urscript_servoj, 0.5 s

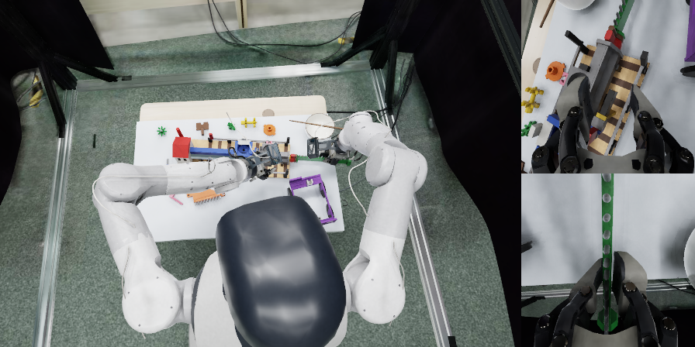R joints 20 -75 -90 -69 -9 -45 -14, 478 -263 35, -2 31 -95, 99 -10 -5, 9. L joints 2 -65 32 -98 20 9 -8, 449 -51 108, 39 -67 -63, -92 -28 -27, 43. Camera 9 16 1235, 33 -2 -94, -5 -100 0
servoj([0.3510, -1.3104, -1.5734, -1.2064, -0.1635, -0.7806, -0.2437]) # right
rq_move(238) # right
servoj([0.0399, -1.1347, 0.5554, -1.7049, 0.3425, 0.1619, -0.1357]) # left
rq_move(168) # left

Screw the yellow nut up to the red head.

servoj([0.3486, -1.3638, -1.5952, -1.2141, -0.1099, -0.7744, -0.2483]) # right
rq_move(255) # right
rq_move(167) # left
